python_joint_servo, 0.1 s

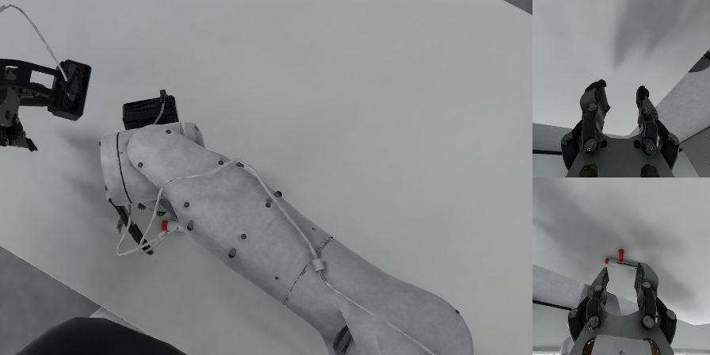R joints -18 -105 -7 -66 -17 43 81, 286 156 64, 0 0 -100, 66 -75 0, 48. L joints 22 -3 3 -109 32 -37 -42, 271 389 83, 0 -21 -98, -90 -42 9, 48. Camera 218 -14 1045, 15 9 -98, 50 -87 0
right.servo_j([-0.310, -1.830, -0.114, -1.148, -0.303, 0.755, 1.408])
right.gripper.move(0.048)
left.servo_j([0.391, -0.045, 0.044, -1.905, 0.560, -0.651, -0.737])
left.gripper.move(0.048)

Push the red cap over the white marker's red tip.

right.servo_j([-0.324, -1.839, -0.121, -1.119, -0.301, 0.732, 1.389])
right.gripper.move(0.033)
